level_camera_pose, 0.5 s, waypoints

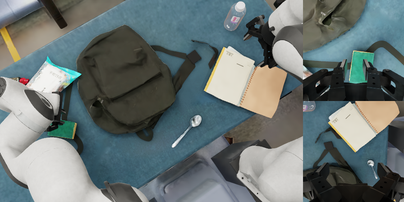R 312 846 315, -16 98 -7, 41 0 -91, 85. L -329 1043 139, 21 97 -9, -3 -8 -100, 29. Camera 1181, 0 98 19, 100 0 0
R578712329484598493541500409085 L418761285521597491497492400029

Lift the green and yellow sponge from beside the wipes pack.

R578711329 L396769279518598498488500401029
